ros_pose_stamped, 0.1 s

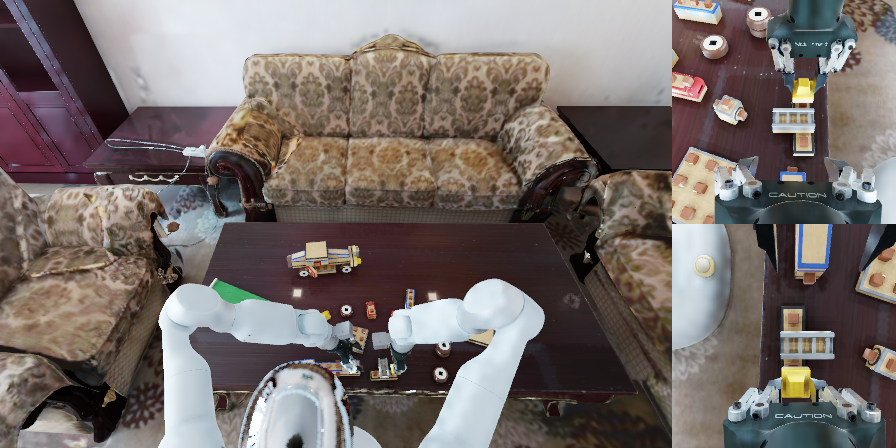R 406 -220 59, 1 -1 -100, 100 6 1, 31. L 417 -101 94, 5 -52 -85, -100 -6 -2, 74. Camera -81 -59 1262, 70 4 -71, 3 -100 -3
right_pose: {position: {x: 0.4060, y: -0.2198, z: 0.0586}, orientation: {x: 0.684, y: 0.729, z: 0.001, w: 0.007}}
right_gripper: {position: 0.0306}
left_pose: {position: {x: 0.4167, y: -0.1009, z: 0.0936}, orientation: {x: 0.700, y: -0.660, z: 0.205, w: 0.181}}
left_gripper: {position: 0.0742}

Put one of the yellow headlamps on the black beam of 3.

right_pose: {position: {x: 0.4054, y: -0.2201, z: 0.0528}, orientation: {x: 0.684, y: 0.729, z: 0.001, w: 0.006}}
right_gripper: {position: 0.0000}
left_pose: {position: {x: 0.4167, y: -0.1009, z: 0.0936}, orientation: {x: 0.700, y: -0.659, z: 0.205, w: 0.182}}
left_gripper: {position: 0.0750}
